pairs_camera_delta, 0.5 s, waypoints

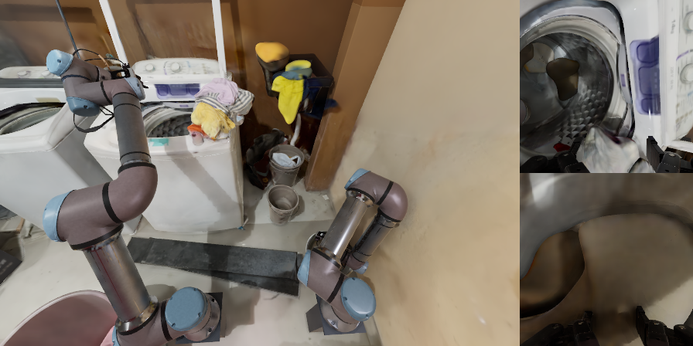R 429 509 1277, -1 68 73, -93 26 -25, 50. L -523 -352 896, 34 -3 94, 15 -98 -9, 73. Camera 1420, 1 -68 -73

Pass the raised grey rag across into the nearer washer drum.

R: position x=+0 y=-2 z=-3 rotation rx=+0.0 ry=+0.0 rz=+0.0 grip=-31 | L: grip=+1
